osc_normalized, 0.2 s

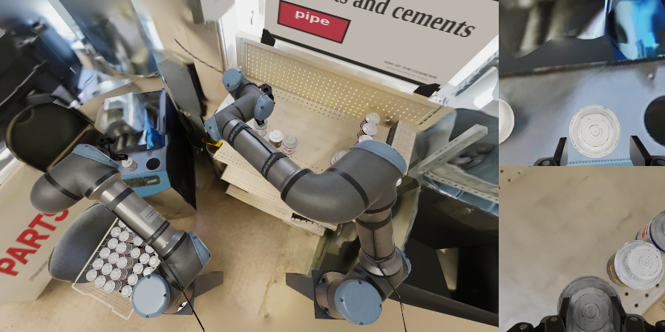R 685 -22 128, 13 -32 -94, -92 -40 1, 42. L 639 778 -197, 34 3 -94, 9 -100 0, 59. Camera 87 -2 979, 40 3 -91, 2 -100 -2

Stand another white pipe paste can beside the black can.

[-0.002, 0.000, 0.006, 0.000, 0.000, 0.000, 0.95, 0.000, 0.000, 0.000, 0.000, 0.000, 0.000, -0.34]
